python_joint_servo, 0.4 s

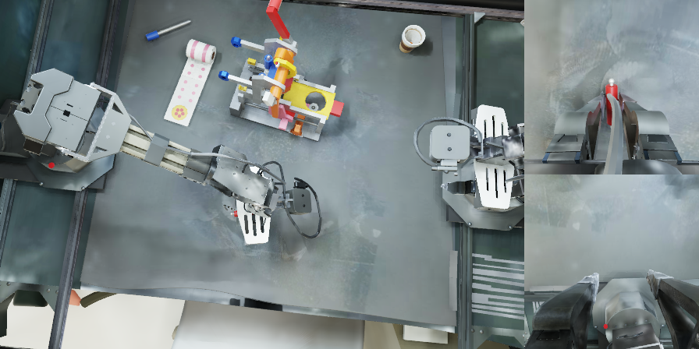R joints 11 -42 32 -2 84 12, -32 -281 246, -1 25 -97, 100 2 -1, 48. L joints -12 27 1 -6 69 -21, -117 66 32, -7 14 -99, 98 18 -5, 12. Camera -196 22 919, 19 1 -98, 9 -100 1
right.servo_j([0.193, -0.738, 0.562, -0.035, 1.473, 0.201])
right.gripper.move(0.048)
left.servo_j([-0.214, 0.473, 0.015, -0.110, 1.198, -0.374])
left.gripper.move(0.012)

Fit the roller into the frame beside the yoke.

right.servo_j([0.187, -0.721, 0.566, -0.030, 1.476, 0.195])
right.gripper.move(0.049)
left.servo_j([-0.241, 0.390, 0.135, -0.197, 1.235, -0.524])
left.gripper.move(0.000)
